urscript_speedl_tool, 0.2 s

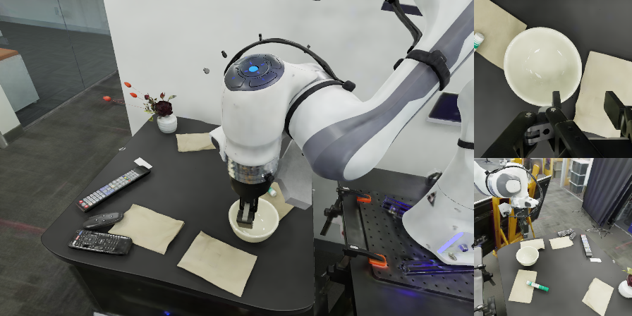R 59 449 369, 9 98 20, -18 21 -96, 49. Camera 608, 4 63 77, 100 -7 0

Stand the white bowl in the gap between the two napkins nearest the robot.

speedl(in_tool([-0.001, 0.000, 0.002, 0.00, 0.00, 0.00]), a=5)
rq_move(111)
